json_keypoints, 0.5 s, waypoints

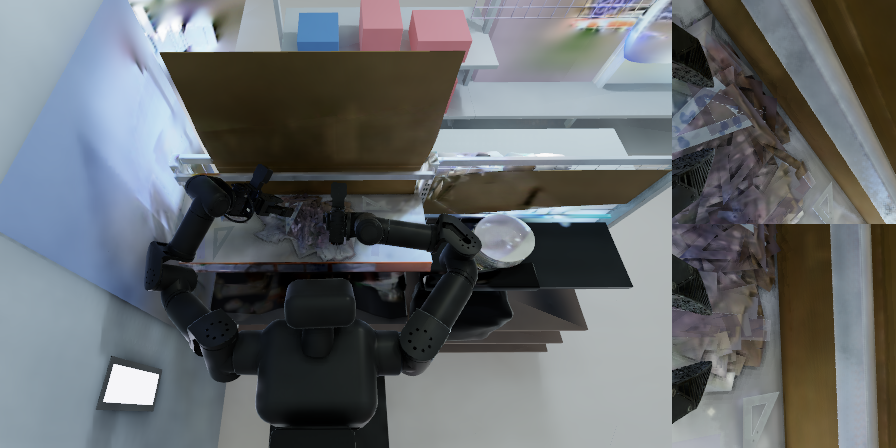R 498 -53 85, 63 -3 -78, -5 -100 0, 45. L 543 134 70, 38 -52 -76, -68 -71 15, 58. Camera -134 -42 1161, 48 0 -88, 0 -100 0
{"right": {"points": [422.0, -49.8, 178.0, 499.3, -21.1, 85.0, 495.8, -85.8, 84.7]}, "left": {"points": [496.7, 196.8, 161.1, 515.8, 105.9, 75.6, 569.5, 161.9, 64.0]}}

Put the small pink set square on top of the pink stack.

{"right": {"points": [425.8, -33.8, 177.3, 501.1, -6.6, 82.4, 496.6, -70.5, 82.1]}, "left": {"points": [506.5, 187.1, 156.8, 526.1, 96.2, 71.5, 579.3, 151.7, 60.1]}}
